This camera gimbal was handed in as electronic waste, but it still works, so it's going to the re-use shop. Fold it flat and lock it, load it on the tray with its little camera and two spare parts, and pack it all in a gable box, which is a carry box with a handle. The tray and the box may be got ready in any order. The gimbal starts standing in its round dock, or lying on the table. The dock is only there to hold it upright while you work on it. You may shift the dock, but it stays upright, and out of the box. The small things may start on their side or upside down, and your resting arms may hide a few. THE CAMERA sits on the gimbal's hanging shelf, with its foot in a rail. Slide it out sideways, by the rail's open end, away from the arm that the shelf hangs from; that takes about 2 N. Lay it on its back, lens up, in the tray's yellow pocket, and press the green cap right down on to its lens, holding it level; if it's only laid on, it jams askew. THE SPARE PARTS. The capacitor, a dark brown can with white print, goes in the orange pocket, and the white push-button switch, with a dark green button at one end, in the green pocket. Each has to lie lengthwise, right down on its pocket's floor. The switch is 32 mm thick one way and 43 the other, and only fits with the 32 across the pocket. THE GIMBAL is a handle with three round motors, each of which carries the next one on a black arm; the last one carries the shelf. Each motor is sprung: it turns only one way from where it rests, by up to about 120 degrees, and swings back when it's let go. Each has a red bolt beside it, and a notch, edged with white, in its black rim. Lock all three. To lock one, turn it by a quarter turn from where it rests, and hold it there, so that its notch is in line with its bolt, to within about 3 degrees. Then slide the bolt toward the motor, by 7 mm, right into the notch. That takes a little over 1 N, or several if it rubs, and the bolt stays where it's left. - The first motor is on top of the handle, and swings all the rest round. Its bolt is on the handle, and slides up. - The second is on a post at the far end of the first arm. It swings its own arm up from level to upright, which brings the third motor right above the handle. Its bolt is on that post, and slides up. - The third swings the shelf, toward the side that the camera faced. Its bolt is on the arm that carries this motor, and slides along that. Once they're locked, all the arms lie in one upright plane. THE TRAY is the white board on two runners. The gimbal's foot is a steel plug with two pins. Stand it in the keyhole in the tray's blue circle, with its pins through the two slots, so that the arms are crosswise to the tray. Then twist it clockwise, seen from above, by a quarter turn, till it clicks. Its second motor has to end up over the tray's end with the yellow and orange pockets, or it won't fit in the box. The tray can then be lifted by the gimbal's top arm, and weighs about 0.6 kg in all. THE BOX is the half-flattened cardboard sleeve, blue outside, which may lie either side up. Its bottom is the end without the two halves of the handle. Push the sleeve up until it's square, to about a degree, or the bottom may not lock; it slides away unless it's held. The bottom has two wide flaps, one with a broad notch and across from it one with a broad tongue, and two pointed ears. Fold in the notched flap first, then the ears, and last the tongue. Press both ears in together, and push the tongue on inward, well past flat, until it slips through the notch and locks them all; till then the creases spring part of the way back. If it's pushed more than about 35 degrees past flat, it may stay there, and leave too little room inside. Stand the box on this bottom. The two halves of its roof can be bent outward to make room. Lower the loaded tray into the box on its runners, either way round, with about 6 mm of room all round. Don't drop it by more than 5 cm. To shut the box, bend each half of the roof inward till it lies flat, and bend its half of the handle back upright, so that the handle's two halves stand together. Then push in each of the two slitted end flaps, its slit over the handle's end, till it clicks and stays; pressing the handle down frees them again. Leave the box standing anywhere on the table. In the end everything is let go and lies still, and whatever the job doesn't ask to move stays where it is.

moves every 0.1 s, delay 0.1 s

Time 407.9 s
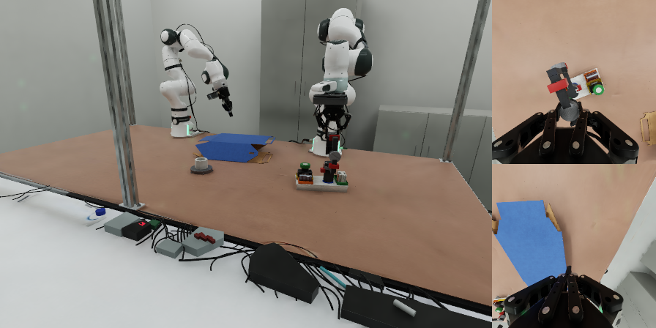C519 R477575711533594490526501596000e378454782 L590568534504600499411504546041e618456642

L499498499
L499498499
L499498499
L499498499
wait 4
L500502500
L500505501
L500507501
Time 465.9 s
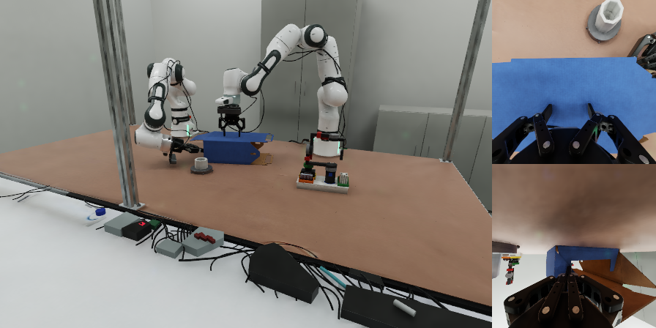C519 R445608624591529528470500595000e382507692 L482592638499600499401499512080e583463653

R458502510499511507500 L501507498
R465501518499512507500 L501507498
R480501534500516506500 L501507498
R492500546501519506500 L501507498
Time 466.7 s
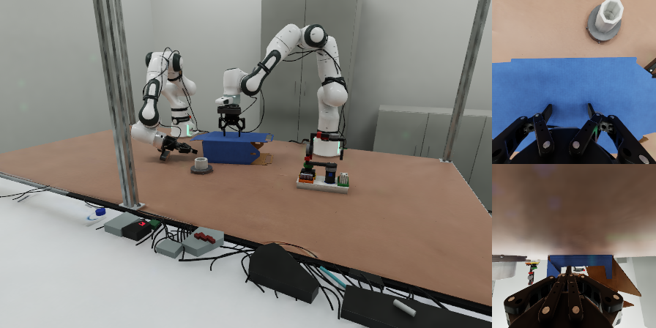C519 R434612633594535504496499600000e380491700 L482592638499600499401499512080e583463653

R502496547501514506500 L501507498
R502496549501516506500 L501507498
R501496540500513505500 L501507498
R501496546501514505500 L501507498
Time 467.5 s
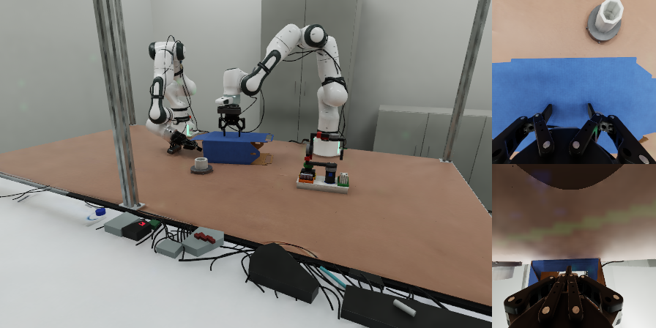C519 R436614652589539478524499597000e382477711 L482592638499600499401499512080e583463653

R501494538500512505500 L501507498
R503492544500510504500 L501507498
R504490544500510502500 L501507498
R505489546499510501500 L501507498
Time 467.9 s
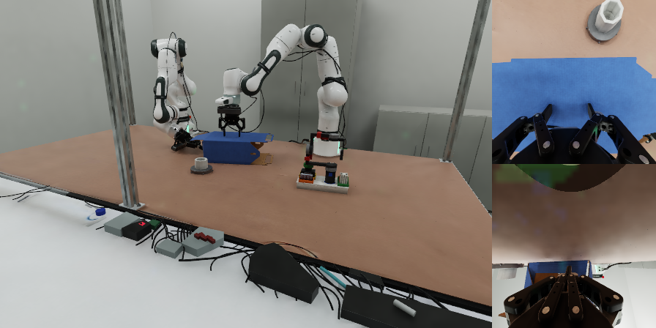C519 R438616663584541465539499592000e384472716 L482592638499600499401499512080e583463653

R507487549499510500500 L501507498
R509480539498507499500 L501507498
R510475528498505499500 L501507498
R511468514498503500500 L501507498
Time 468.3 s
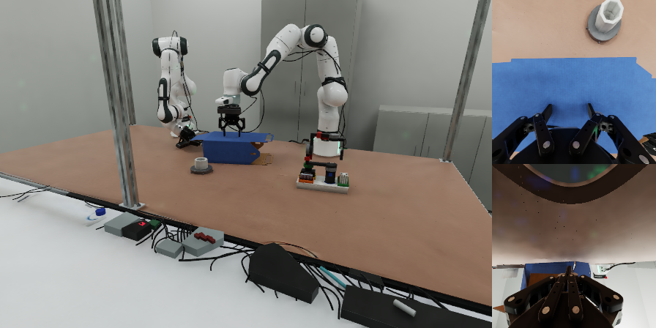C519 R440616675580541457548499588000e385469720 L482592638499600499401499512080e583463653

R512463504 L501507498
R509468502 L501507498
R504476504 L501507498
R500484500 L501507498
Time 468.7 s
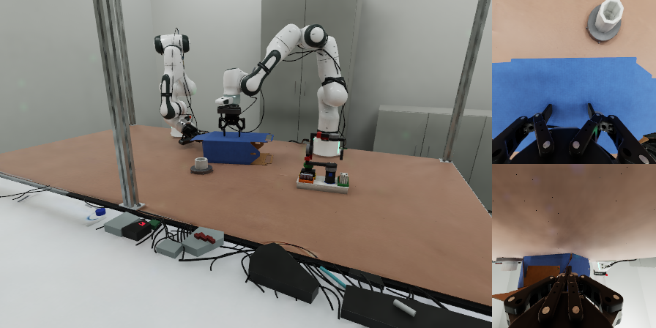C519 R444609675580540455549501587000e386466725 L482592638499600499401499512080e583463653

R497489495 L501507498
R497492490502500500500 L501507498
R498493484501500499500 L501507498
R499494481500500497500 L501507498
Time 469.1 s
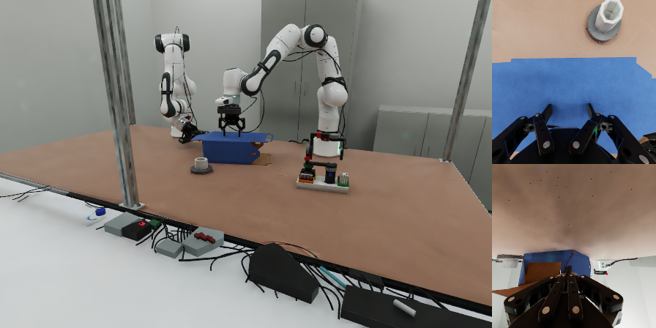C519 R444607673580539454549501587000e387464728 L482592638499600499401499512080e583463653

R500496479500499496500 L501507498
R503498480499499495500 L501507498
R506501481499499494500 L501507498
R510503483499498493500 L501507498
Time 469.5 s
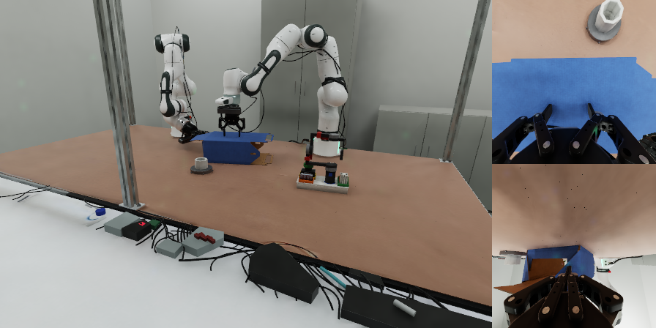C519 R445605668580536453550502586000e387465727 L482592638499600499401499512080e583463653

R512505485499498493500 L501507498
R509505489499498494500 L501507498
R509505492499498496500 L501507498
R509503494499498497500 L501507498
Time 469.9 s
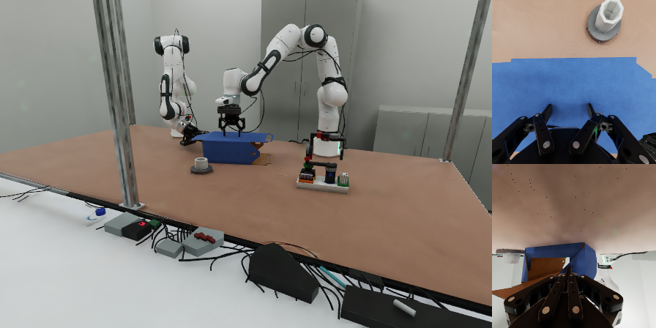C519 R448605664582531452550500586000e387468722 L482592638499600499401499512080e583463653

R510502495 L501507498
R510501496 L501507498
R512500497 L501507498
R514500498 L501507498
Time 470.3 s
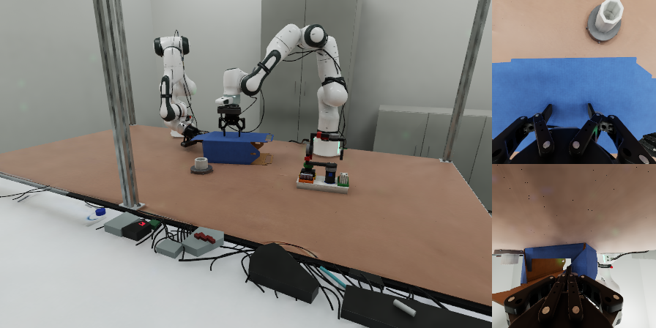C519 R449606662583530452550500587000e387469720 L482592638499600499401499512080e583463653

R515501498 L501507498
R514501499 L501507498
R511502499 L501507498
R509502500 L501507498
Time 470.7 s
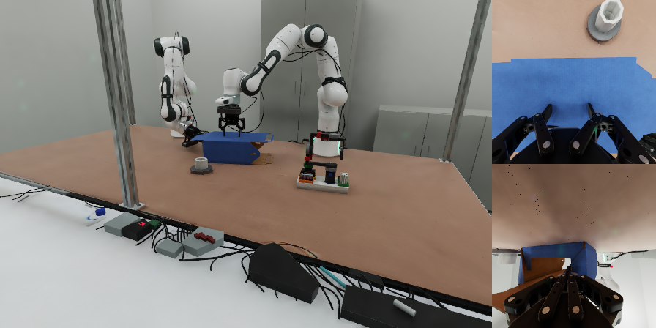C519 R451605662583529452550500587000e387470720 L482592638499600499401499512080e583463653

R508502500 L501507498
R508502500 L501507498
R508502500 L501507498
R508502500 L501507498
R507502501 L501507498
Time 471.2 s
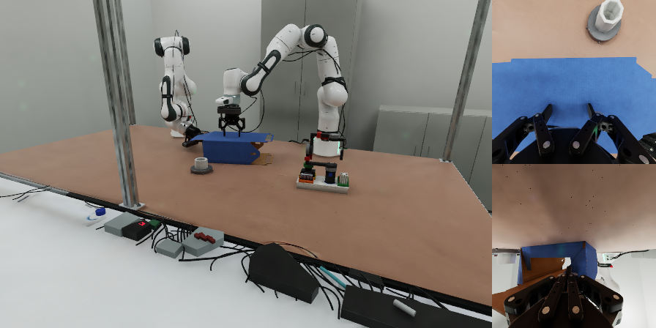C519 R452605662583529452550500587000e388470720 L482592638499600499401499512080e583463653

R505502501 L501507498
R503502501 L501507498
R501502501 L501507498
R501502501 L501507498
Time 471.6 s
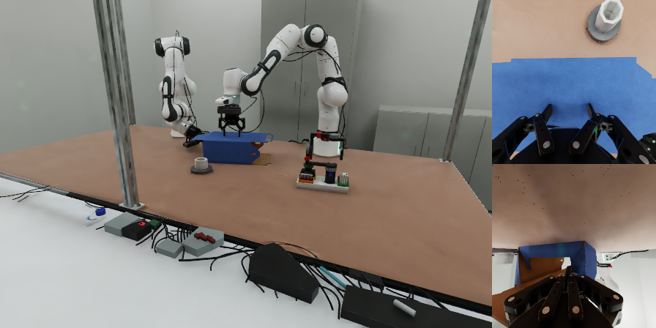C519 R453605661583529453549500587000e388470719 L482592638499600499401499512080e583463653

R501502502 L501507498
R501502502 L501507498
R500502502 L501507498
R500501502 L501507498
R500501502 L501507498
R500501502 L501507498
R500501502 L501507498
R500501502 L501507498
R500501502 L501507498
R500501502 L501507498
R500501502 L501507498
R500501502 L501507498
R500501502 L501507498
R488502507501498502500 L501507498
R476503511502496503500 L501507498
R464502515502494504500 L501507498
R454499516503494504500 L501507498
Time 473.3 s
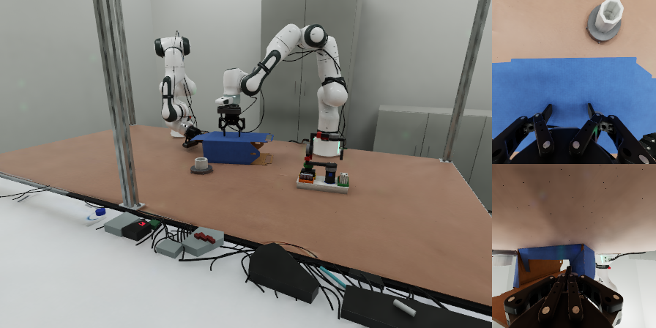C519 R452607663584531456546501589000e388470719 L482592638499600499401499512080e583463653

R448494509504494505500 L501507498
R446489504504494505500 L501507498
R447481493504493507500 L501507498
R448475483504492509500 L501507498
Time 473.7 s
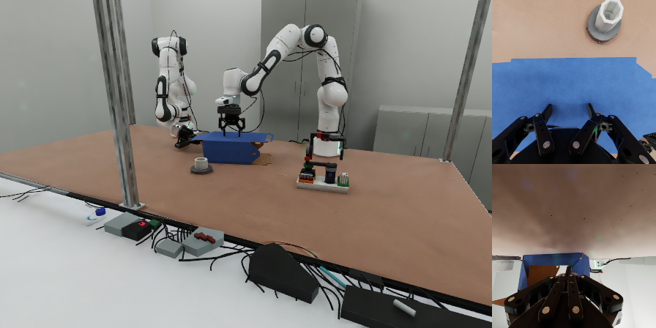C519 R440610667586537464538500592000e384470719 L482592638499600499401499512080e583463653

R451470475504491511500 L501507498
R454467471504490512500 L501507498
R462462470504491513500 L501507498
R468460471504492513500 L501507498
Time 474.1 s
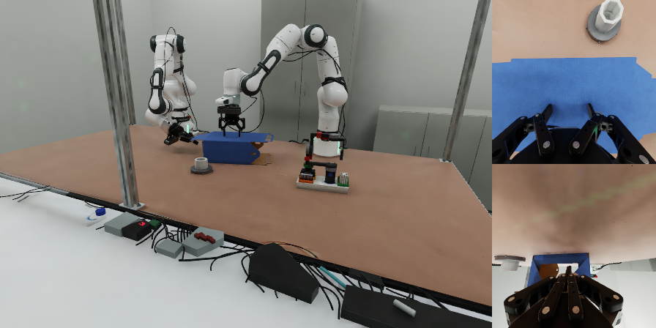C519 R428606660585547476526500596000e380466725 L482592638499600499401499512080e583463653

R477455472504493514500 L501507498
R484451474503494514500 L501507498
R492453476503494514500 L501507498
R498456479503495514500 L501507498
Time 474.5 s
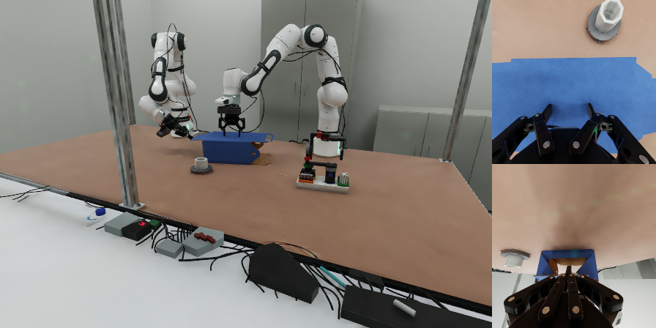C519 R424596652580559487516500599000e381462732 L482592638499600499401499512080e583463653

R504469485502497512500 L501507498
R507480490501500509500 L501507498
R505489495501501506500 L501507498
R501495498502502505500 L501507498
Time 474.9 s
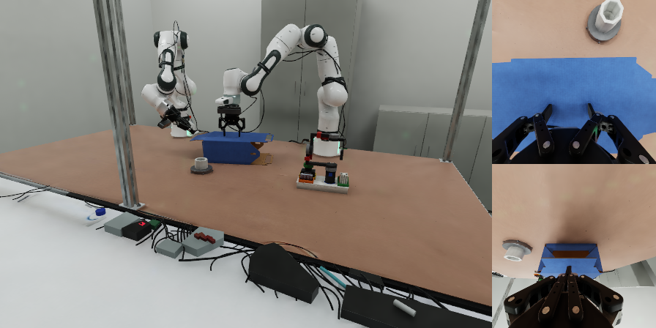C519 R429588647574567491511501599000e383459737 L482592638499600499401499512080e583463653

R497495498502502504500 L501507498
R496495497501502503500 L501507498
R497495496501502503500 L501507498
R497495495501503503500 L501507498
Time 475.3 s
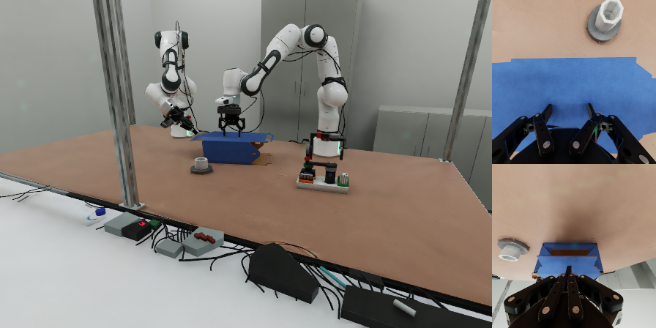C519 R432589647573568492510501599000e384459737 L482592638499600499401499512080e583463653

R498495495501503503500 L501507498
R496495495501503503500 L501507498
R494495495501503502500 L501507498
R491494495501503502500 L501507498
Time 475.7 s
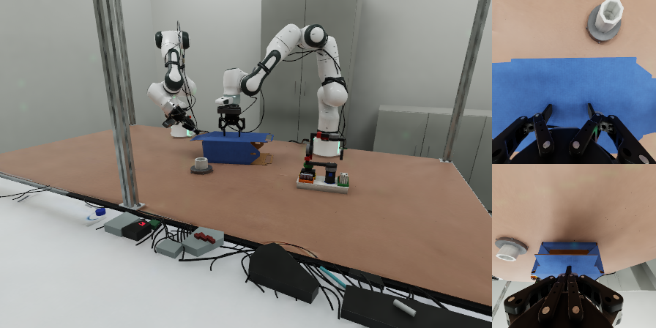C519 R434589647571570492510501599000e385459737 L482592638499600499401499512080e583463653

R490494495501503501500 L501507498
R489494495501503501500 L501507498
R489494495501503501500 L501507498
R489494495501503501500 L501507498
R489494495501503501500 L501507498
R489494495501503501500 L501507498
R490494496501503501500 L501507498
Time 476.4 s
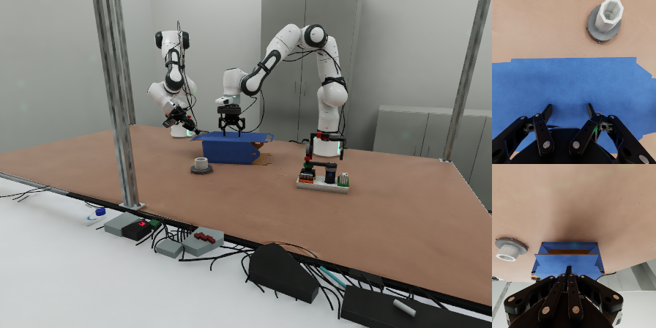C519 R434589647571570492511500599000e385459737 L482592638499600499401499512080e583463653

R491495498 L501507498
R493496500 L501507498
R495496501 L501507498
R496496502 L501507498
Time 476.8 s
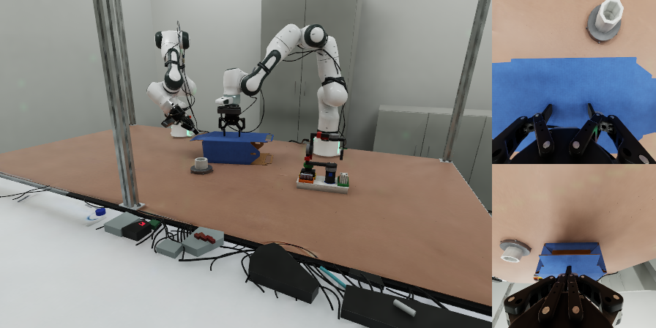C519 R433588645571570491513500599000e385459737 L482592638499600499401499512080e583463653

R496496502 L501507498
R497496502 L501507498
R497496502 L501507498
R497496502 L501507498
R498496502 L501507498
R499497502 L501507498
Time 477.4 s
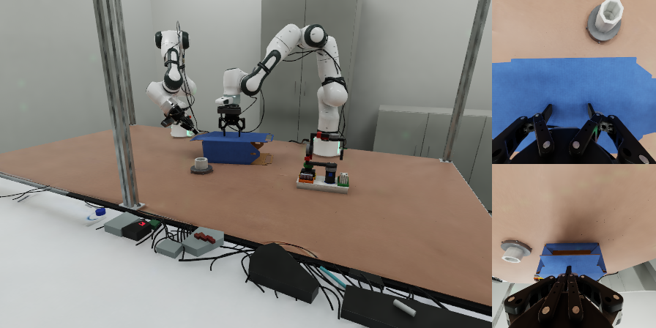C519 R432588645570571491513500599000e384459737 L482592638499600499401499512080e583463653

R499498503 L501507498
R500500504 L501507498
R500501504 L501507498
R500501504 L501507498
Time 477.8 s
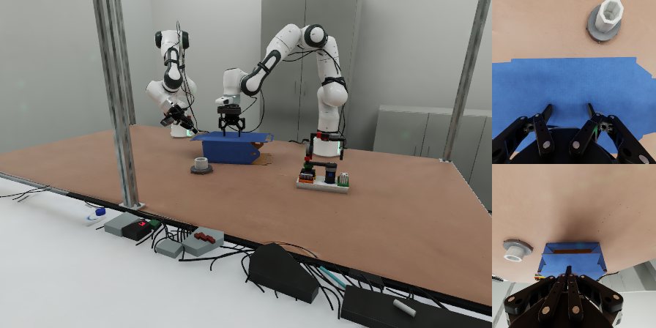C519 R432587645570571490513500599000e384459738 L482592638499600499401499512080e583463653

R500501504 L501507498
R500501504 L501507498
R500501504 L501507498
R500501504 L501507498
R500501504 L501507498
R500501504 L501507498
R500500503 L501507498
L501507498
L501507498
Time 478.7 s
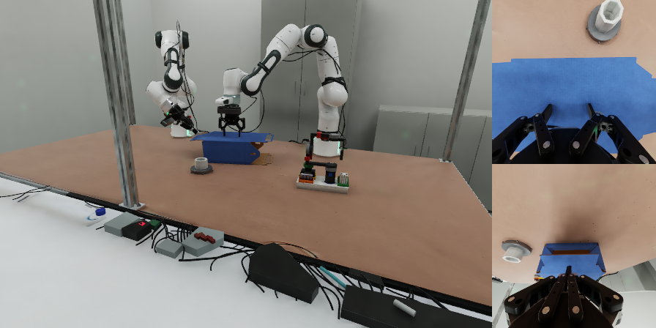C519 R432588646570571491513500599000e384459738 L482592638499600499401499512080e583463653

L501507498
L501507498
L501507498
L501507498
L501507498
L501507498
L501507498
L501507498
L501507498
L501507498
R501508500 L501507498
R502516499 L501507498
R503523499 L501507498
R505529497499501498500 L501507498
R508534493499501495500 L501507498
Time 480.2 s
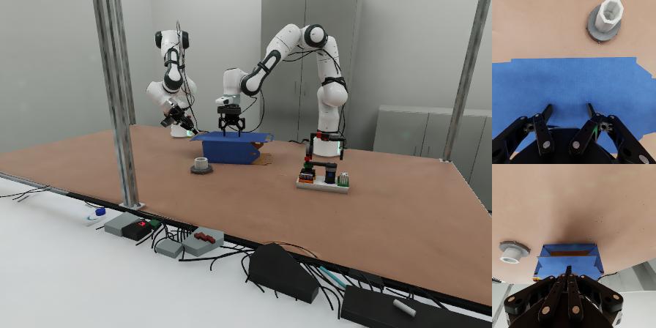C519 R432589647570571491513499599000e384459738 L482592638499600499401499512080e583463653

R511537491498501494500 L501507498
R514537490499501493500 L501507498
R516535487499501492500 L501507498
R520532485498501491500 L501507498
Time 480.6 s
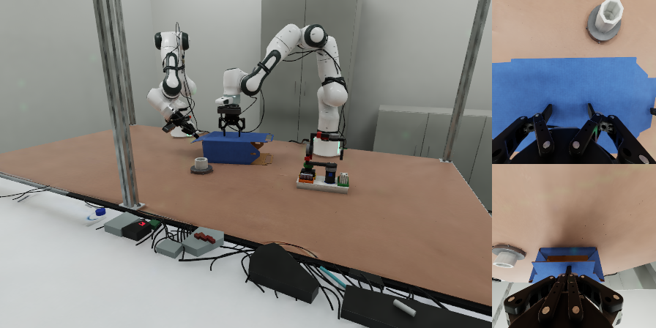C519 R433596649573567491513500599000e385462733 L482592638499600499401499512080e583463653

R522530483498501490500 L501507498
R525528482498501489500 L501507498
R527527482498501489500 L501507498
R528525482498501489500 L501507498
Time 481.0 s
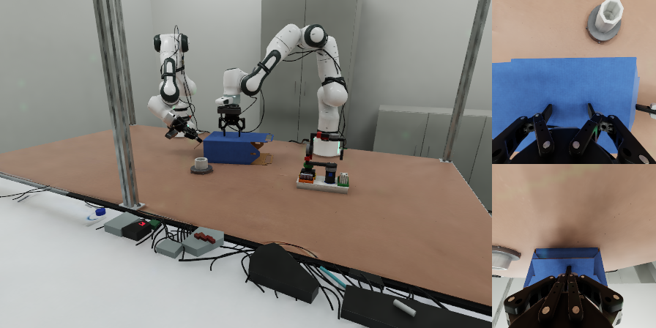C519 R438601648579560490513499599000e385466726 L482592638499600499401499512080e583463653

R529523483498501490500 L501507498
R527520484498502491500 L501507498
R526517484498502492500 L501507498
R526514484499502495500 L501507498
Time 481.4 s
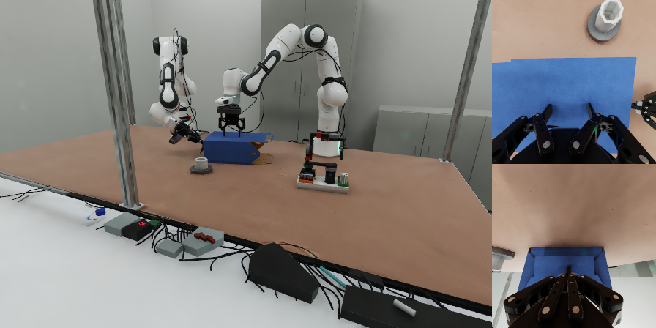C519 R444604647584553490512499599000e385470720 L482592638499600499401499512080e583463653

R525512484499502496500 L501507498
R521511485499502497500 L501507498
R520510486 L501507498
R519510486 L501507498
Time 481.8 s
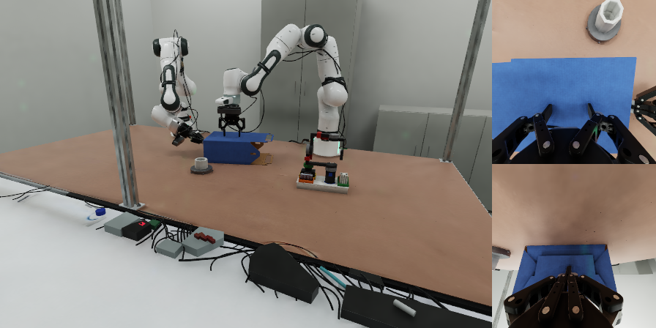C519 R448605646585551490512499599000e386471718 L482592638499600499401499512080e583463653

R519510486 L501507498
R521510486 L501507498
R522510487 L501507498
R524509486 L501507498
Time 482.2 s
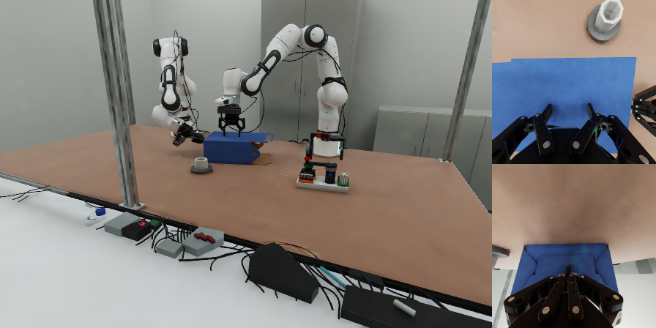C519 R449605646586550490512499599000e386471718 L482592638499600499401499512080e583463653

R524509486 L501507498
R523509487 L501507498
R522510487 L501507498
R522510487 L501507499
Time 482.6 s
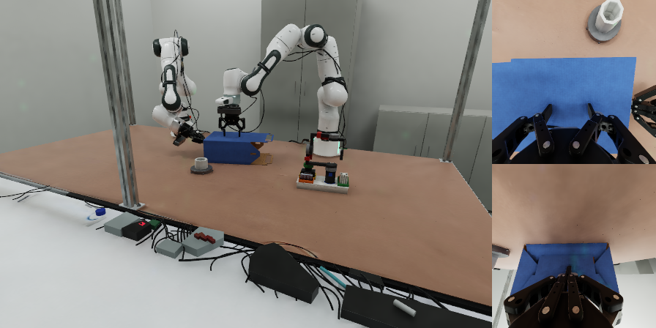C519 R449604646586551490512499599000e386471718 L482592638499600499401499512080e583463653

R522510488 L501507499
R522510487 L501507499
R522510488 L501507499
R522510487 L501507499
R523510487 L501507499
R525510487 L501507499
R527510487 L501507499
R528510487 L501507499
R529511487 L501507499
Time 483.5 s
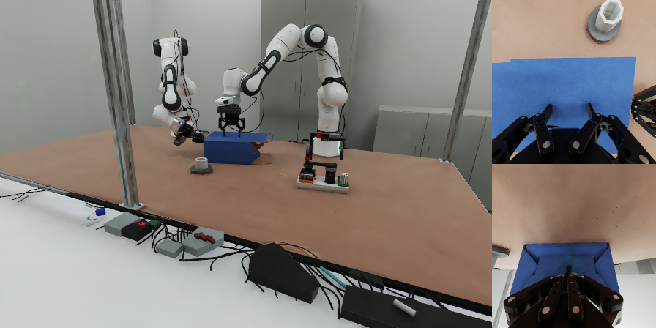C519 R450604645586551489513499599000e386471718 L482592638499600499401499512080e583463653

R529511487 L501507499
R527512487 L501507499
R525512488 L501507499
R522512488 L501507499
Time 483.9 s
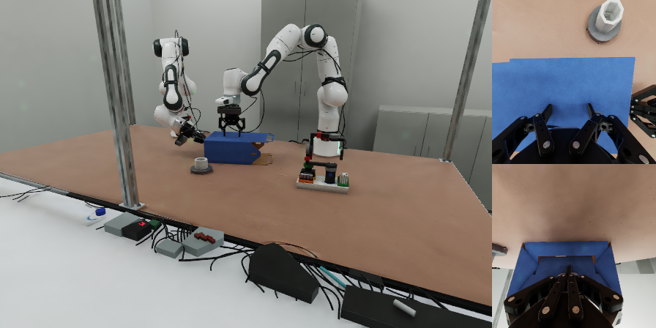C519 R452604645586550489512500599000e387472717 L482592638499600499401500512080e583463653

R520512489 L501507499
R520512489 L501507499
R520512489 L501507499
R520512489 L501507499
R520512489 L501507499
R508510492 L501507499
R496507495500502501500 L501507499
R484504498 L501507499
